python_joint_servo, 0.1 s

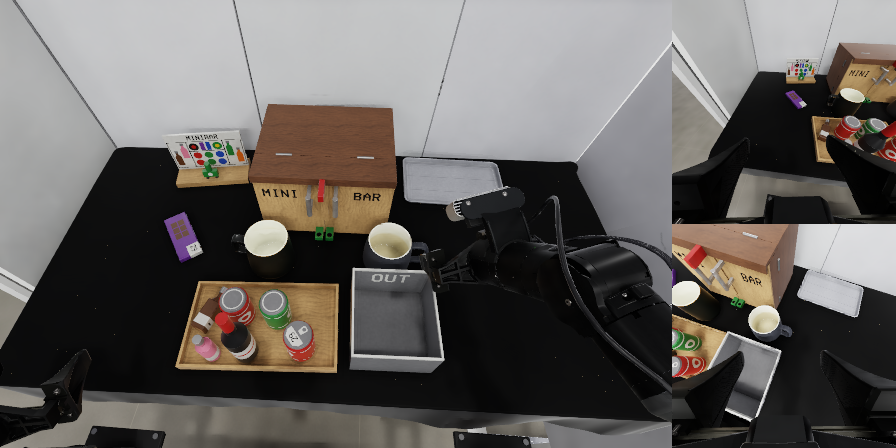R joints 17 63 -52 -1 48 -1, 279 -225 201, 59 19 -79, 32 -95 2, 99. L joints 1 0 -29 2 64 -5, 109 319 198, 84 7 -53, 10 -99 2, 99. Camera 21 -49 638, 57 1 -82, 2 -100 0
right.servo_j([0.295, 1.106, -0.915, -0.020, 0.832, -0.026])
right.gripper.move(0.099)
left.servo_j([0.010, 0.001, -0.513, 0.041, 1.112, -0.084])
left.gripper.move(0.099)

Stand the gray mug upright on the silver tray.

right.servo_j([0.326, 1.244, -0.978, -0.015, 0.786, -0.024])
